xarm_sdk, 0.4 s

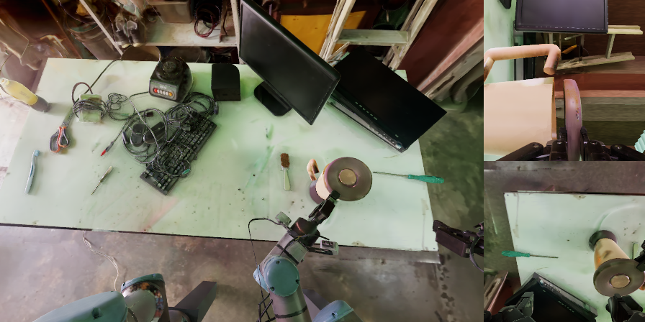R 376 -366 416, 48 0 -88, 0 100 0, 88. L 458 -181 228, 78 -63 0, 0 -1 100, 16. Camera 321 58 948, 31 5 -95, 6 -100 -3
right.set_servo_cartesian([375.8, -366.0, 415.7, 180.0, 28.5, -179.9])
right.set_gripper_position(850)
left.set_servo_cartesian([457.7, -180.9, 227.8, 90.1, -0.4, 50.9])
left.set_gripper_position(153)

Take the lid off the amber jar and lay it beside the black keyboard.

left.set_servo_cartesian([443.8, -171.0, 256.1, 89.9, -0.3, 50.8])
left.set_gripper_position(1)
